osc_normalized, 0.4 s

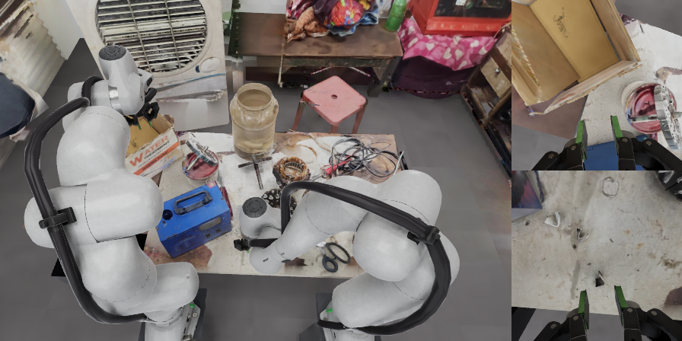R 216 34 60, 0 0 -100, 25 -97 0, 36. L 563 441 335, 16 7 -98, 42 -91 0, 34. Camera -173 37 1170, 55 0 -83, 3 -100 2

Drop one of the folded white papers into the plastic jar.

[0.005, 0.003, -0.041, -0.001, -0.005, 0.000, 0.18, 0.000, 0.000, 0.000, 0.000, 0.000, 0.000, 0.22]
